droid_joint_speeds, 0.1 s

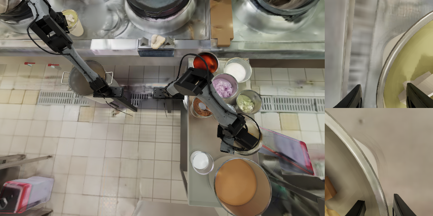R joints -129 108 82 -46 -5 58, -258 -544 104, -13 -29 -95, 10 95 -30, 27. L joints 35 125 116 -64 -1 -68, 405 496 138, 23 18 -96, 94 20 26, 46. Camera -263 -228 870, 19 7 -98, 4 -100 -6

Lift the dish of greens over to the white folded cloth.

[-0.02, -0.22, 0.37, -0.66, -0.02, -0.04, 0.72, 0.00, 0.09, 0.03, 0.07, 0.00, 0.00, 0.54]
